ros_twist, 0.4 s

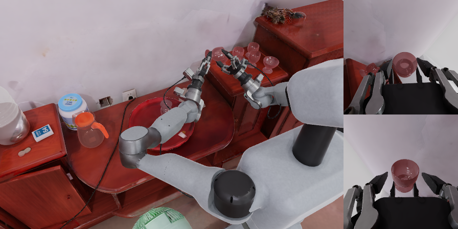R 634 -154 364, 76 46 45, 51 -2 -86, 91. L 640 -101 366, 61 -69 39, -52 3 86, 65. Camera -151 453 1053, 59 -27 -76, -42 -91 0

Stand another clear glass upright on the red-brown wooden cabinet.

right_twist: {linear: {x: 0.009, y: 0.012, z: 0.001}, angular: {x: 0.00, y: 0.00, z: -0.01}}
right_gripper: {position: 0.042}
left_twist: {linear: {x: 0.000, y: 0.000, z: -0.001}, angular: {x: 0.00, y: 0.00, z: 0.00}}
left_gripper: {position: 0.049}
